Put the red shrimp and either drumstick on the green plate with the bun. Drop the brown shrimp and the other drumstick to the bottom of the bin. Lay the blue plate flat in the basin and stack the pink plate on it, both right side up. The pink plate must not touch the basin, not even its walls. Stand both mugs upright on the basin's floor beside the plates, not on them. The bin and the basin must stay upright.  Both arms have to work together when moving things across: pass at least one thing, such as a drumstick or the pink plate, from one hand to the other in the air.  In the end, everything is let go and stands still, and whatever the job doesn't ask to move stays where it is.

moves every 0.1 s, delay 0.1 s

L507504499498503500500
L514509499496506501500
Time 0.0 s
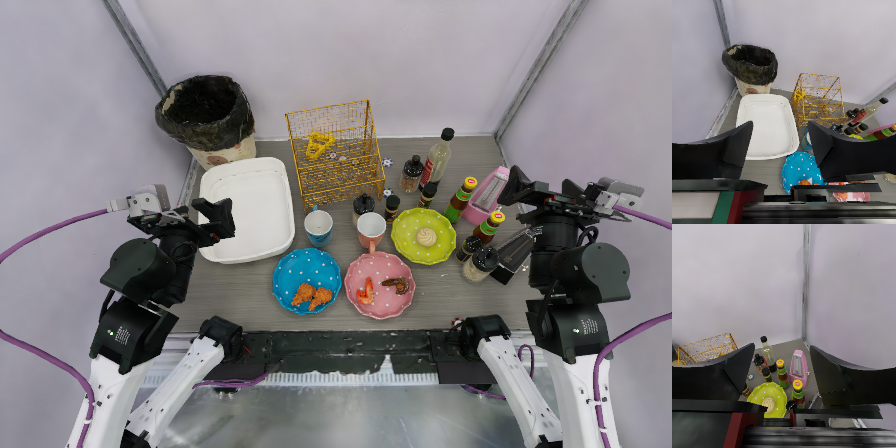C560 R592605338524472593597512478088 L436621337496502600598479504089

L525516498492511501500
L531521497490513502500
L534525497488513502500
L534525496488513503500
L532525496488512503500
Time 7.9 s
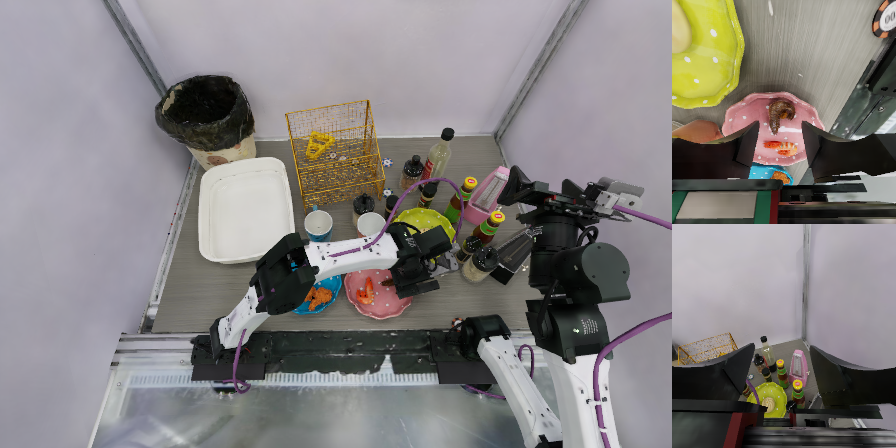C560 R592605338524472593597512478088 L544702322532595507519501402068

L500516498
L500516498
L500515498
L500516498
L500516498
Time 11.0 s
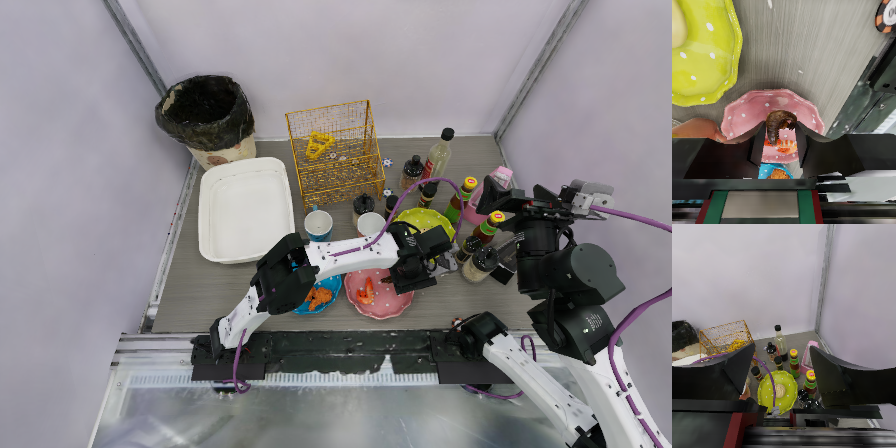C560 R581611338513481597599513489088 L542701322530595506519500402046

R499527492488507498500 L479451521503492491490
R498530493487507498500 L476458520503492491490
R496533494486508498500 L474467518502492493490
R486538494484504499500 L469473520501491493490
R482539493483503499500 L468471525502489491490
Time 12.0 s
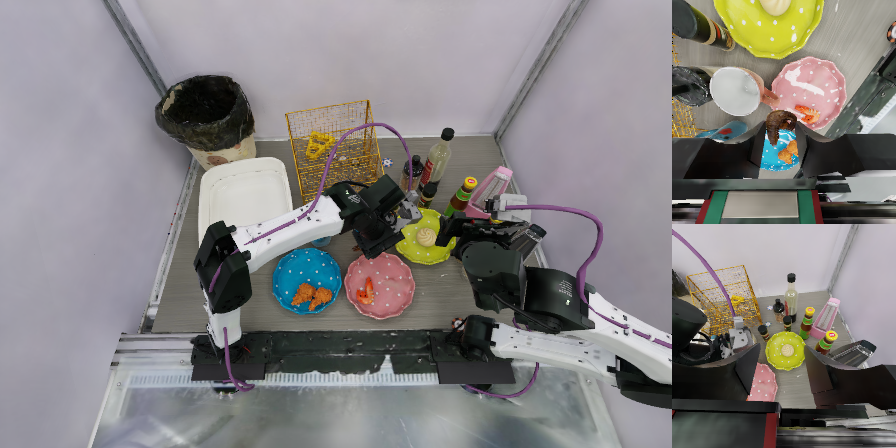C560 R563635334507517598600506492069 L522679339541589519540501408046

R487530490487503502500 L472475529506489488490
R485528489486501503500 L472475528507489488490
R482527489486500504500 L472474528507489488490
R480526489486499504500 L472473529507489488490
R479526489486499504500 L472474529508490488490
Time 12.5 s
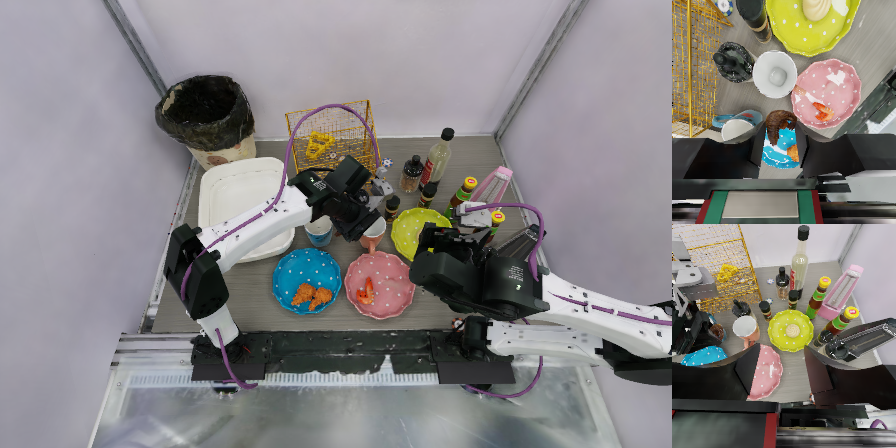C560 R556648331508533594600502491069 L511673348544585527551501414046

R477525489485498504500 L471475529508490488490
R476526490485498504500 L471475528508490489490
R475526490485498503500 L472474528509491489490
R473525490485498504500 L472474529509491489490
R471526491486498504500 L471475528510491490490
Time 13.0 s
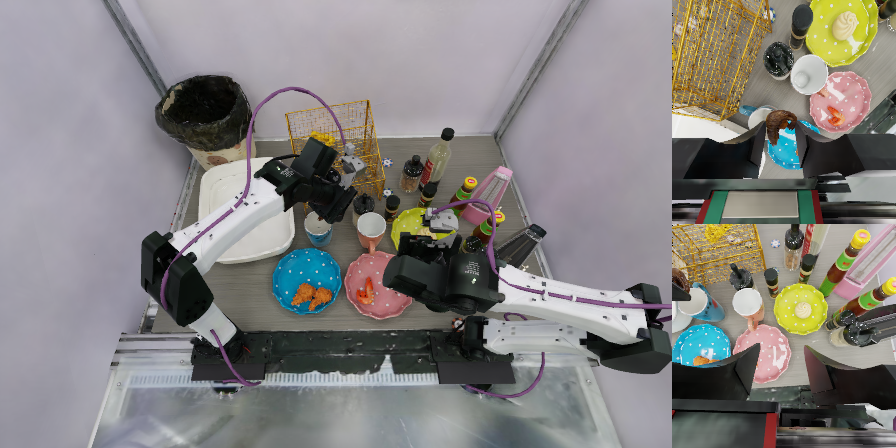C560 R547661328506551586600500493069 L500667359547579538563500423046

R470526491486498504500 L471475528510491490490
R469526491486498504500 L471475528510491490490
R469526491485498504500 L471474528511491490490
R468526492485498503500 L471474529511491491490
R468525492485498504500 L471474528512491491490
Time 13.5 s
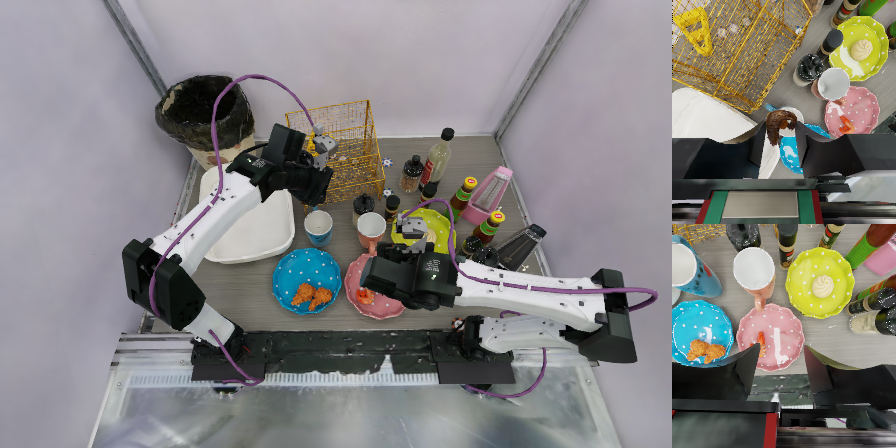C560 R536675324504568573600497497069 L487660371547572551574499433046

R467524493486498504500 L471473528512491492490
R466522494486499504500 L470471528512491492490
R465521494487498504500 L470470529513491492490
R466522495487498504500 L470468529513491492490
R470525496488499504500 L471465531515490492490
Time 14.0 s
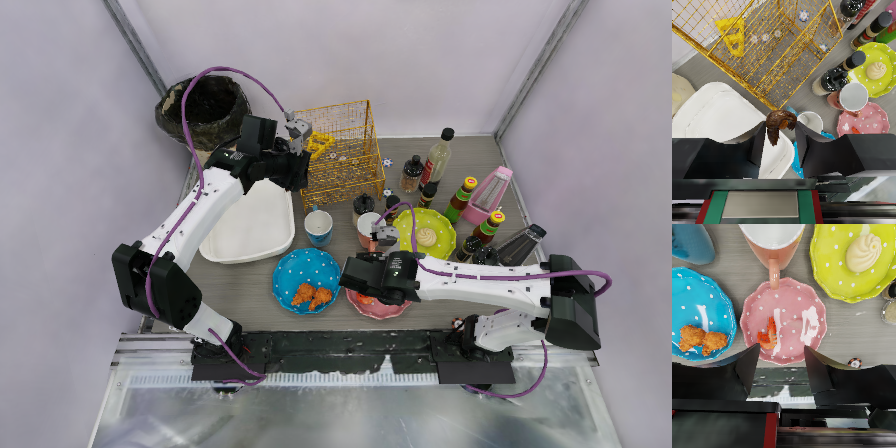C560 R526688320504581558600495500069 L474656380543566561582498443046

R474527497490499504500 L471463532515490492490
R480516500494499504500 L471460533516490492490
R486505502497499504500 L471459534516490492490
R493497503 L470461535516490492490
R498495503 L470465535515489492490
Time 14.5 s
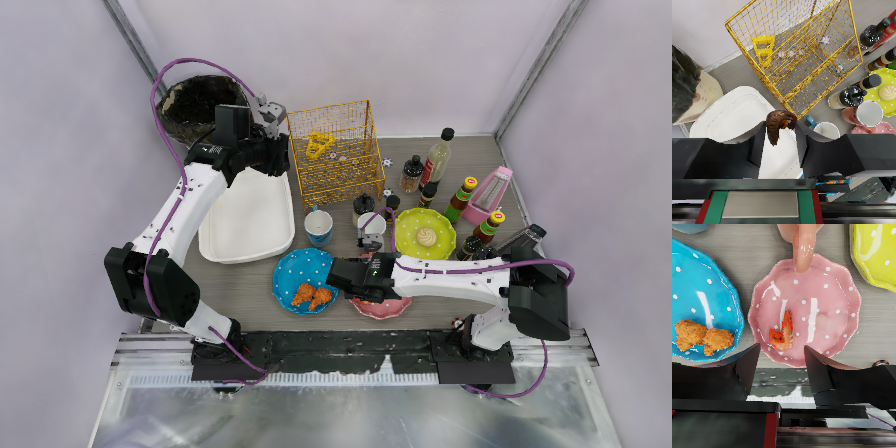C560 R518698318501587549600498501069 L462650390538558572588500453046

R500495503 L470468535514489492490
R500495503 L470470536514489493490
R501495504 L470469536514489493490
R501495504 L469467536515489494490
R501495504 L468466535515488494490
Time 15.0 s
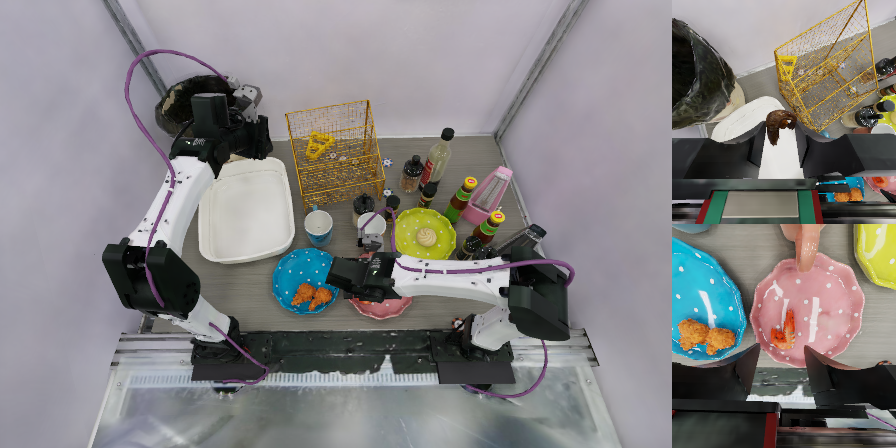C560 R518698318500587548600499501069 L452644399531550581593500464046

R501495504 L467466535515488494490
R501495504 L465466535515488494490
R501495503 L463466535515487495490
R500495502 L462466535515486496490
R500495501 L462466534515486496490
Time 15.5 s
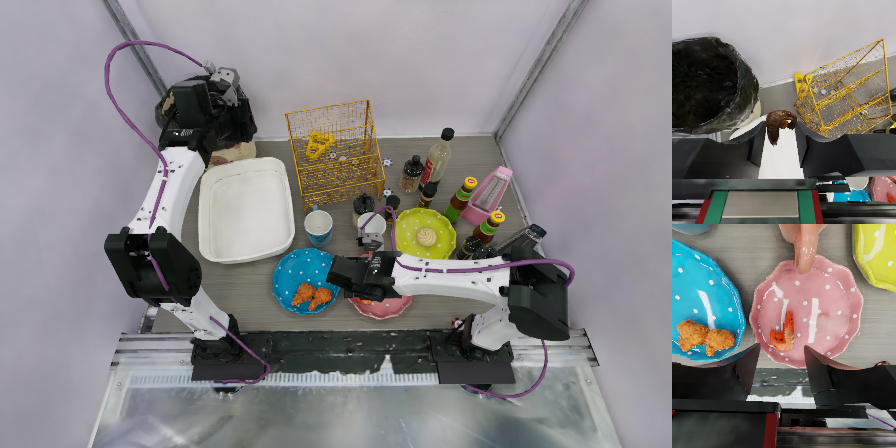C560 R518698319500587548600499502069 L440638411523539589597500475046

R499495501 L462465533516486497490
R499495501 L461465533516486497490
R499495501 L460465532516486497490
R499495501 L459465532516486497490
R499495501 L458468532516486497490
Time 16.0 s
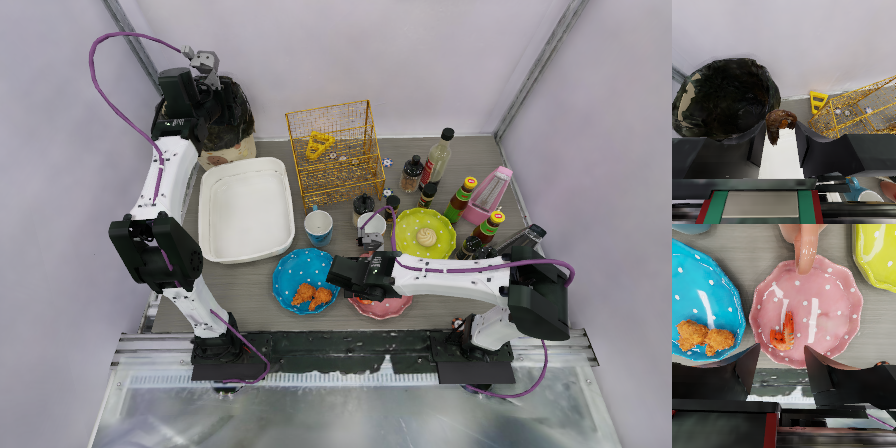C560 R518698319500587548600499502069 L430632421513531594599500486046

R500496501 L457470532516485498490
R501497501 L457474532516485498490
R502498500 L457476531517485499490
R502498500 L467477522515488499490
R502498501 L468476520515488499490
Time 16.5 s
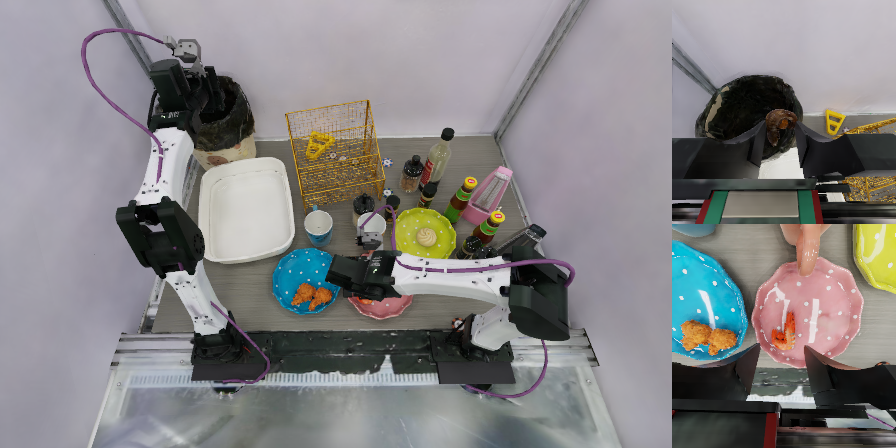C560 R518697319500587549600499502069 L416630434499521598600501501046

R502498501 L470474518515489499490
R501498501 L470472518515489499490
R501498501 L474475513513491499490
R501498501 L475480511512492499490
R502498501 L478481509511493499490
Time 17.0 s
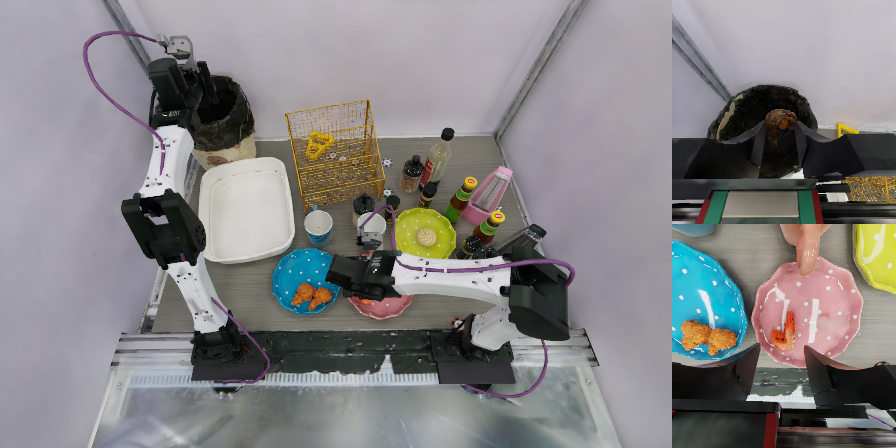C560 R518697319500587549600499502069 L409629440491514599600502509046

R502499500 L479480510512493499490
R502499500 L480480509511493499490
R501499501 L481481508511493499490
R501499501 L481480507511493498490
R501499501 L481480507511493498490
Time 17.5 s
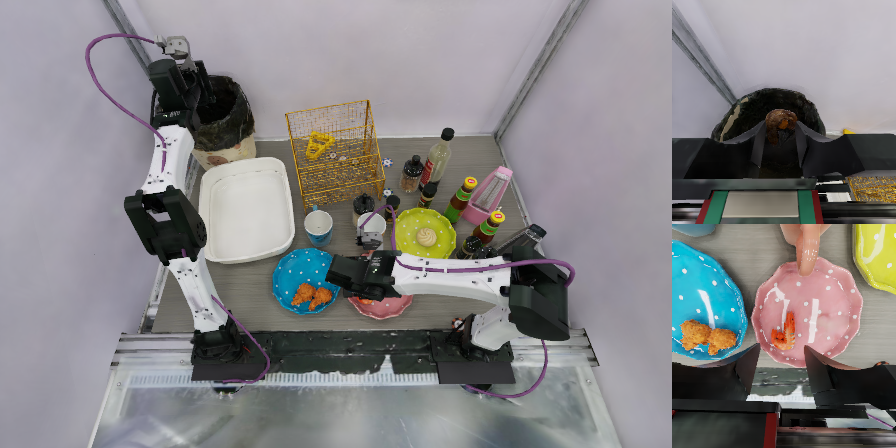C560 R518697319500587549600499502069 L405630443487512598599502513046

R501499501 L482480506511494498490
R501499501 L484480504510494499490
R502499500 L486480502509495499490
R501499500 L488479501509496499526
R501499501 L489479501509496499526
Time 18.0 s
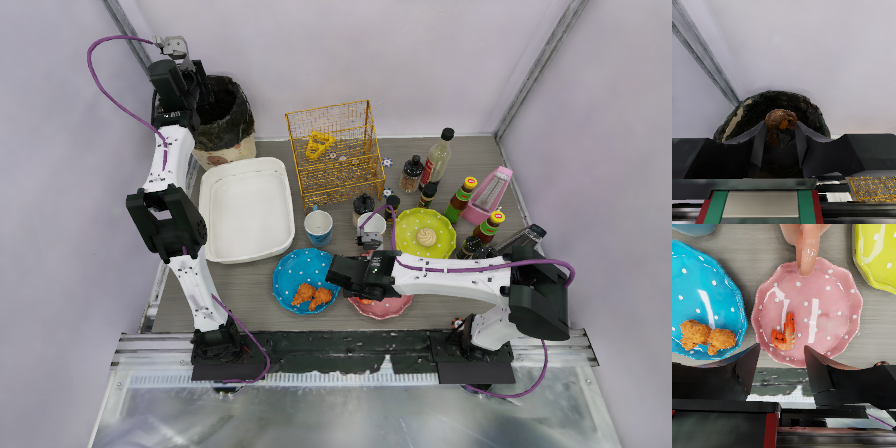C560 R518697319500587549600499502069 L403630444484510598599502515046

L489481501509496499525
L489481500508496499500
L489482500508496498500
L489483500508496498500
L489483500508496498500
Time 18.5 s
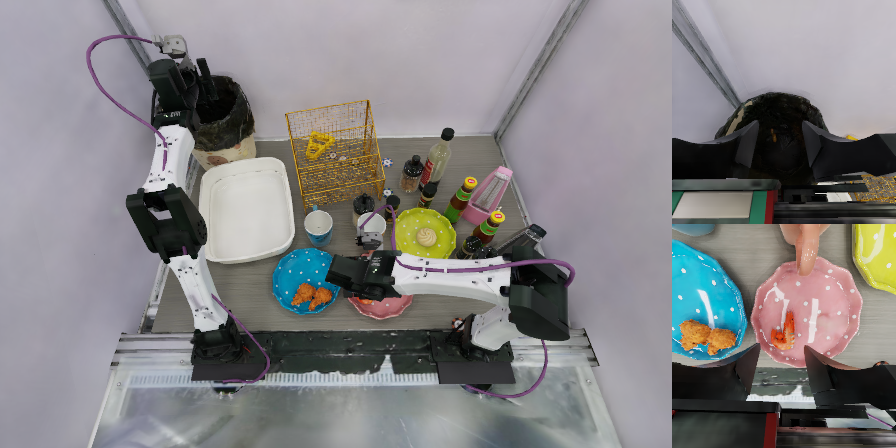C560 R518697319500587549600499502069 L403629445484508598599502516070

L489483500507496499500
L489483500507496499500
L489484500507497498500
L490484500507497498500
L490485500507497498500
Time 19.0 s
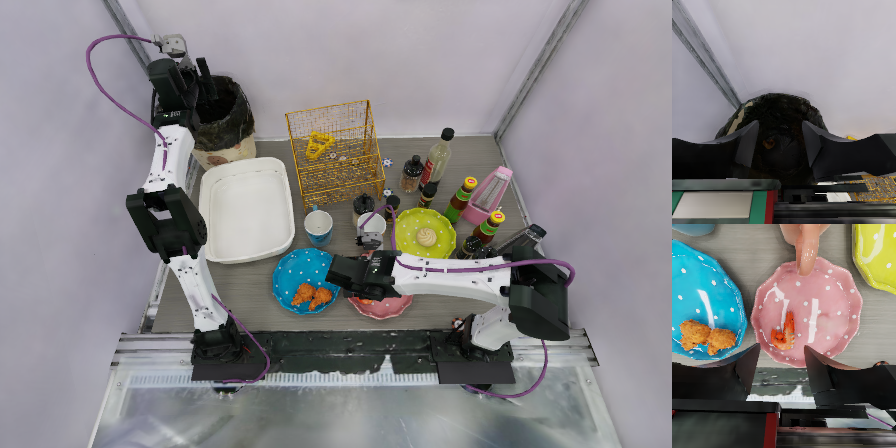C560 R518697319500587549600499502069 L403629445484508598599502516070

L490485500507497498500
L490485500507497498500
L490485500507497498500
L490485500507497498500
L491486500506497499500
L494489500505497499500
L498493500503498500500
L500495500
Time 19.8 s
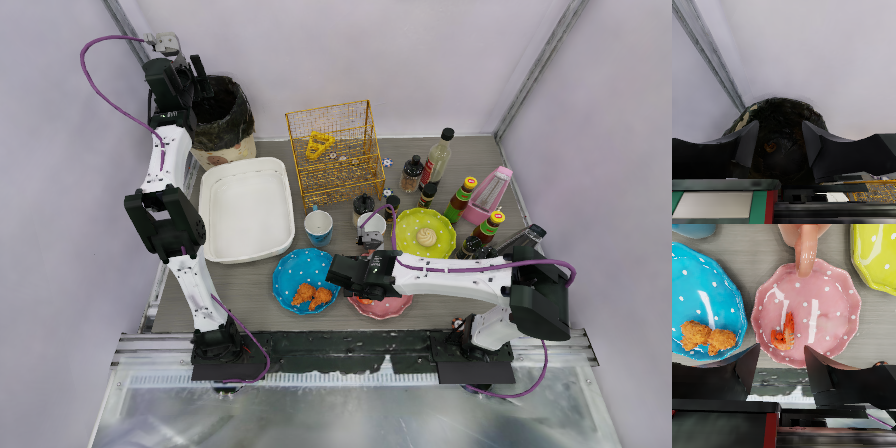C560 R518697319500587549600499502069 L400626445482504598598500518070

L501496500
L501497500
L501498500
L501497500
L501497500
L502497500
L502497500
L502497500
L501497500
L501497500
L502497500
L502497500
L502498500
L502497500
R500503499 L502497500
R500506498 L502497500
R500508498 L502498500
R500510498 L502498500
R500513497 L502498500
R501515497 L502498500
R501518496 L502498500
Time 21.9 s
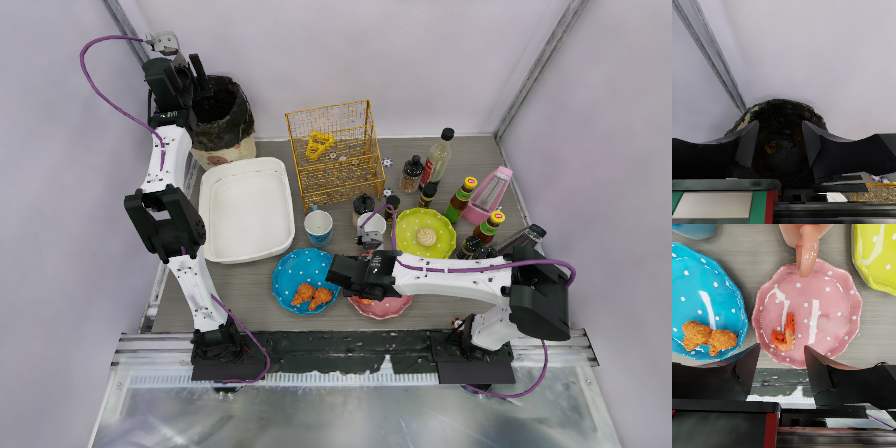C560 R518697319499587549600500502069 L400626445481503598598500519070

R501519496 L501498500
R500518496
R501519496
R501520497 L501498500
R502521497 L502498500
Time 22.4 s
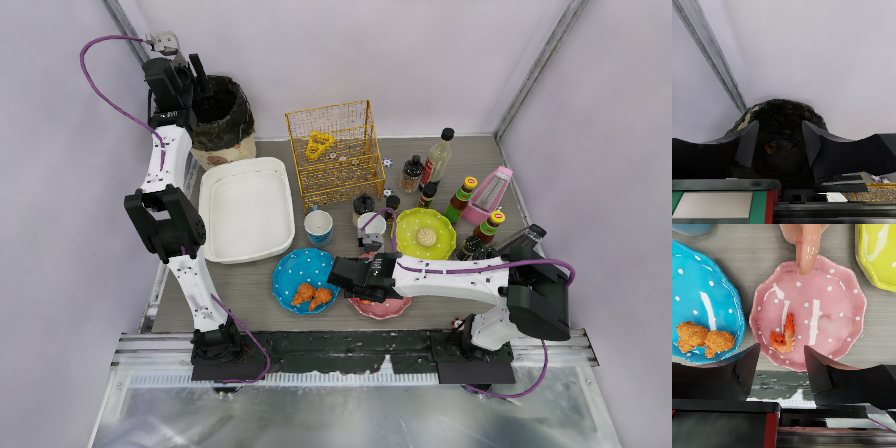C560 R518699319499587550600500502069 L400625445480503598598500520070

R502522497 L501498500
R503522498
R503522498
R504522498
R503522497
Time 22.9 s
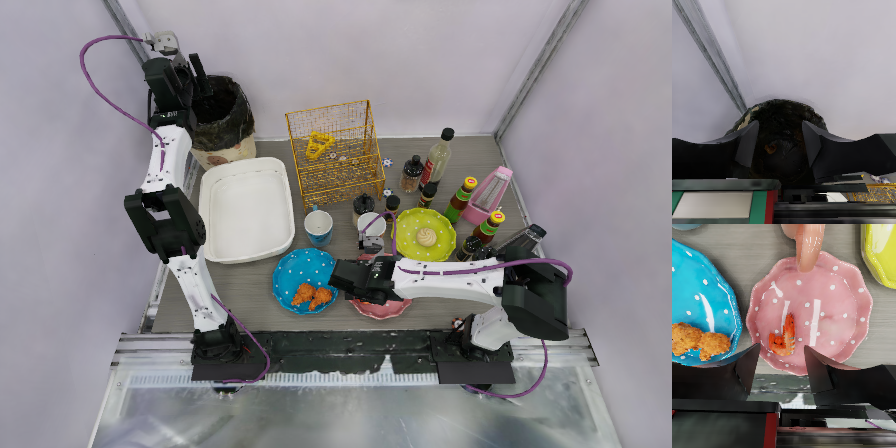C560 R518702319498587550600501502069 L400625445480503598598500520070

R503522497
R503522497
R502523497
R503522497
R502522498
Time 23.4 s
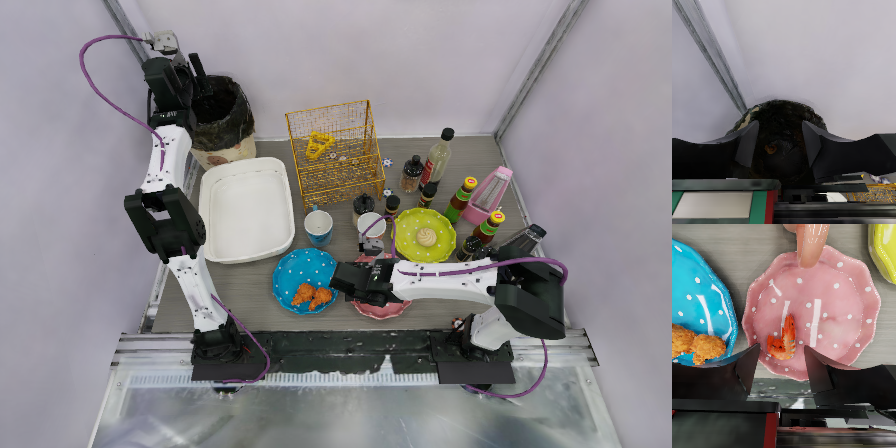C560 R519705319498587550600501502069 L400625445480502598598500520070

R503522497
R503521497
R504522497
R503522497
R503522497
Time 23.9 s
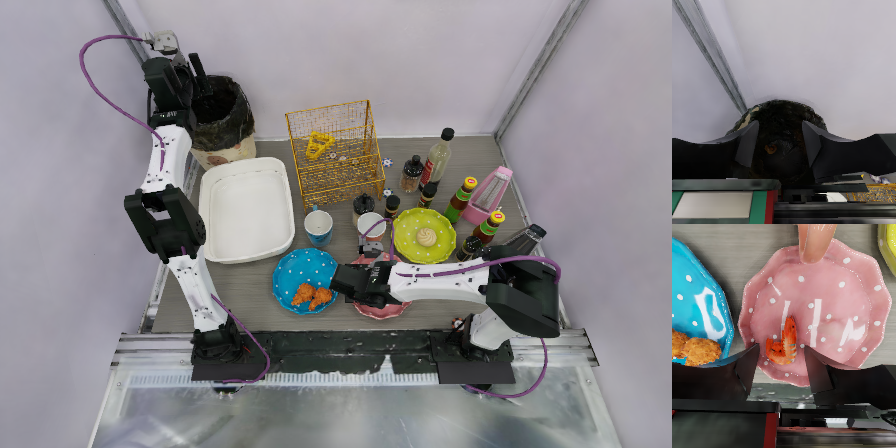C560 R518708319498587550600501502069 L400625445480502598598500520070

R503524497
R500500500500500500500
R500500500
hold
hold
R500501499500500500460
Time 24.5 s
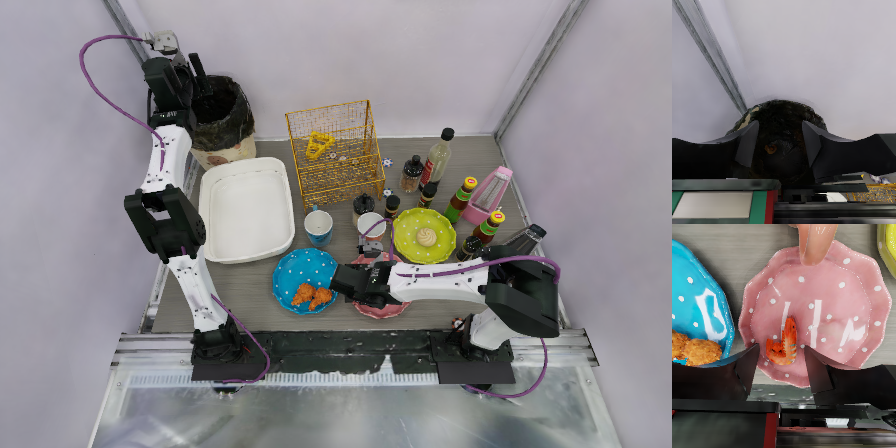C560 R518708319498586550600501502069 L400625445480502598598500520070

R500501499500500500460
R500501499500500500460
R500501499500500500460
R500501499500500500460
R500501499500500500460
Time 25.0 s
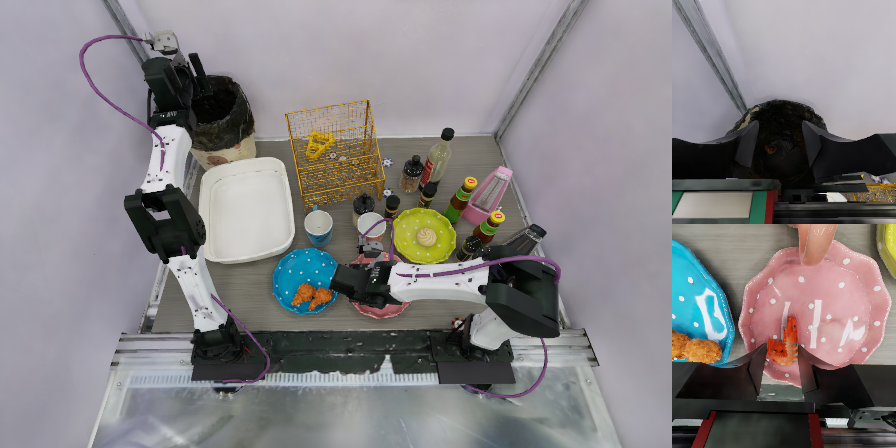C560 R518708319498586550600501502046 L400625445480502598598500520070

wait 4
R500488499 L505503494498503500500
R500474500 L509505487497505499500
R505461504500504500490 L514509479494508499500
R507451509500507501490 L520510471493511499500
R512457509500508500490 L521499470495511499500
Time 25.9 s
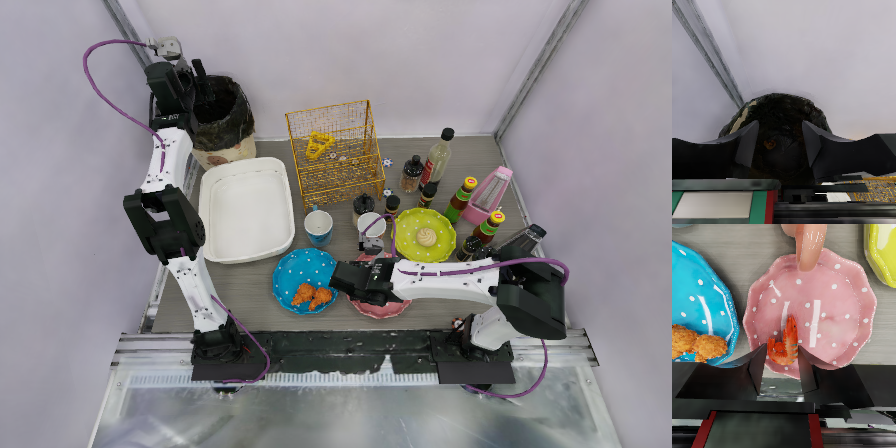C560 R518702320498586551600501501046 L401630443483507598598499517070

R523468513499513498490 L523495465494513500500
R530477515498517497490 L524497462493514500500
R534479519498521497490 L526508458490515500500
R534478522499523498490 L527515456488516500500
R534479522500523499490 L528518456487517501500
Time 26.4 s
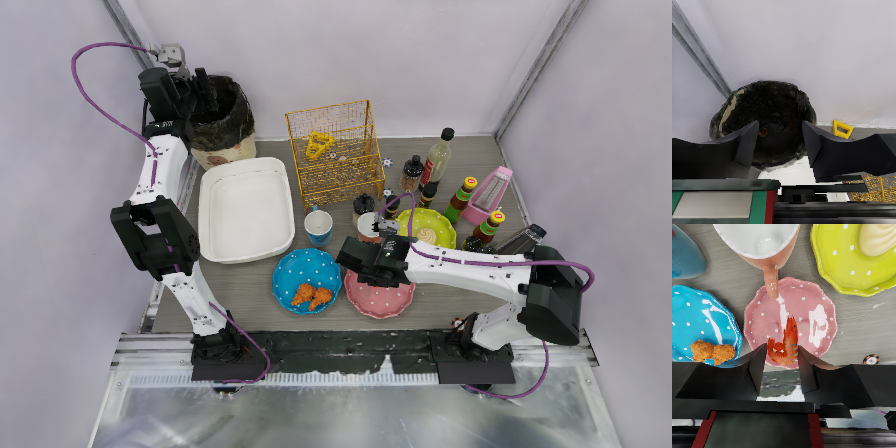C560 R525691325506587550599500488046 L408629434494513599600498506070

R534483523500524500490 L528519456487517502500
R535491523500524500490 L528520455486517502500
R535497523500524500490 L528521454486517502500
R533502523500524500490 L528522454486518503500
R533505524500524500490 L528525454487518503500
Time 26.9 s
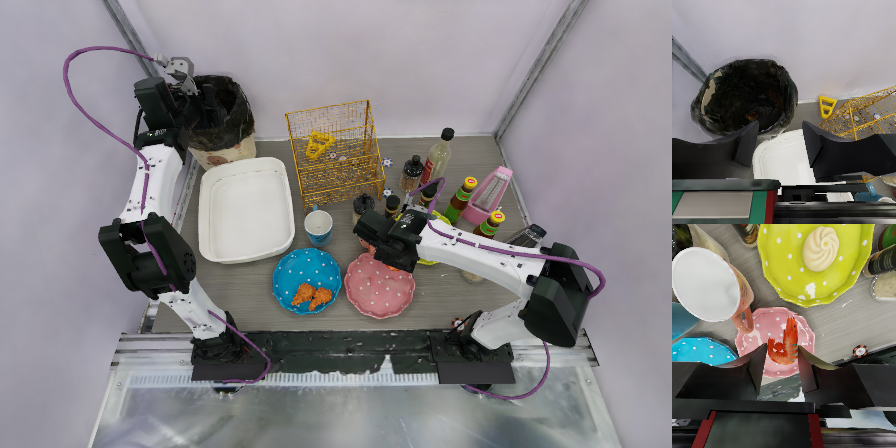C560 R539687335522587544590499457046 L417633419512526596599498488070

R533508524500524500490 L528528455487518503500
R533512524499524499490 L528530455487517503500
R532515523499524498490 L528531455487517503500
R531517523498524498490 L529530455487517503500
R529519523499523499490 L529530454487517504500
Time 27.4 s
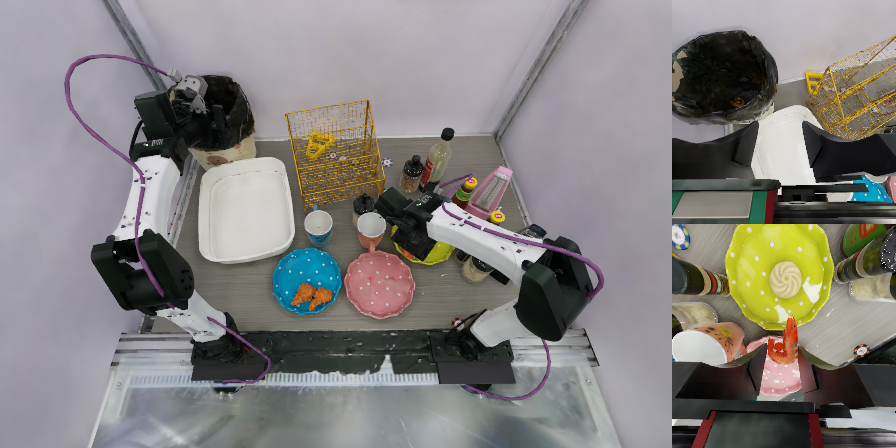C560 R551688343532587537576500435046 L424639407524537590597499474070

R527520524500522500490 L530529454488518504500
R518527521502517500490 L532531453488518504500
R510535517502512500490 L533531453488519504500
R503543510502507500490 L533531453488519504500
R503550504500504500490 L533531453488519504500
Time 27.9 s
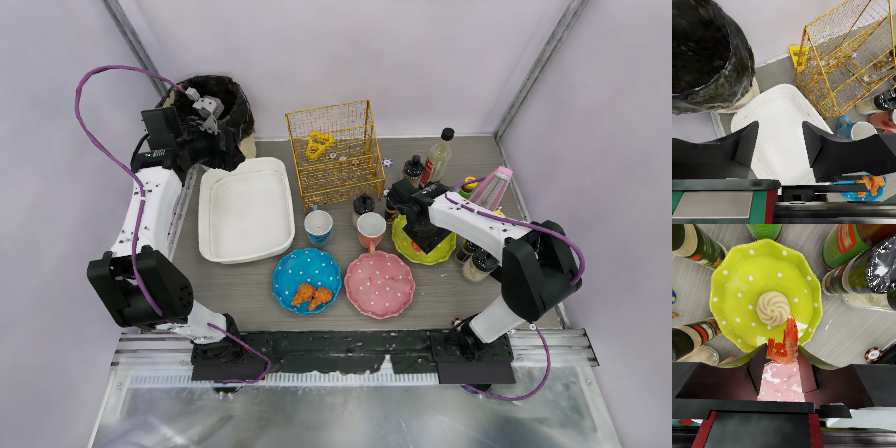C560 R561697351541587527558498419046 L432648393535549580591500459070

R503538502500503500490 L532531452488518504500
R502524504501503500490 L532531451487518504500
R500512505502503501490 L531531450488518505500
R502509502 L531531450488518505500
R503509499500502500514 L530532449488518505500
